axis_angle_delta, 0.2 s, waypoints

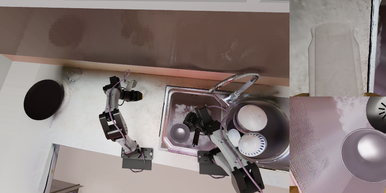R 199 -102 272, 27 34 -90, -45 -78 -43, 60. L 336 223 294, 12 -63 -77, -9 -78 62, 37. Camera 2 -2 1373, 30 17 -94, 6 -99 -16

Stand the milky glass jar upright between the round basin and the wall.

right position: 0.9 2.1 3.1; rotation: 0.86 -0.38 -0.35 10.1; gripper: 6.5
left position: -2.8 -5.1 0.3; rotation: -0.67 -0.22 -0.71 16.3; gripper: 3.0
